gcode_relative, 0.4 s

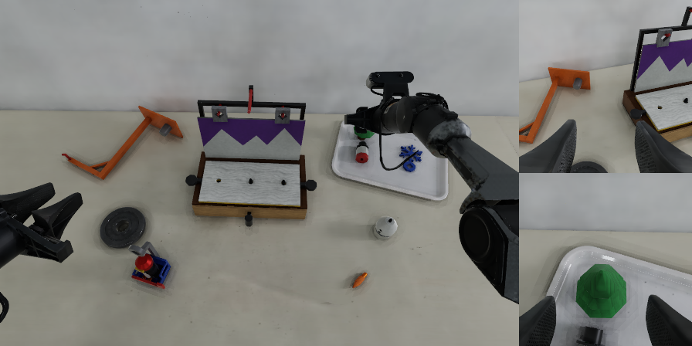R 630 -262 92, 66 2 -75, 4 -100 1, 63. L 316 275 235, 89 -31 -34, -32 -95 0, 42. Camera 91 -20 628, 58 2 -81, 4 -100 0

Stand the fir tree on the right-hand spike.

T1 G91 G1 X11.9 Y1.5 Z-14.5 A0.5 B0.7 C-1.5 S63.2
T2 G91 G1 X0.0 Y0.0 Z0.0 A0.0 B0.0 C0.0 S43.7
